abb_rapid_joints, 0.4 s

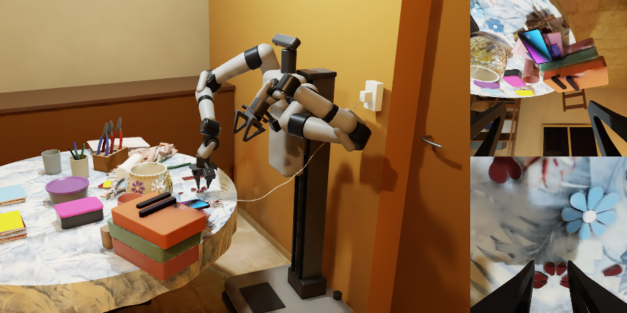R joints -62 23 -89 -102 32 66 -21, 338 -19 34, 3 -1 -100, 100 0 3, 35. L joints 51 78 114 -139 18 -68 -87, 277 262 333, 59 1 -81, -3 100 -1, 89. Camera 797 1715 816, -31 -89 -34, -95 33 0
T_ROB_R: MoveAbsJ [-62.4,23.1,-89.4,-102.4,32.3,65.8,-21.0], vmax, fine, tool0;
T_ROB_R: g_MoveTo 34.9;
T_ROB_L: MoveAbsJ [50.9,77.8,114.2,-138.9,18.3,-67.8,-86.9], vmax, fine, tool0;
T_ROB_L: g_MoveTo 89.3;

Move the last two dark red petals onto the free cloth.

T_ROB_R: MoveAbsJ [-54.0,14.8,-83.7,-101.1,37.7,76.3,-11.6], vmax, fine, tool0;
T_ROB_R: g_MoveTo 35.3;
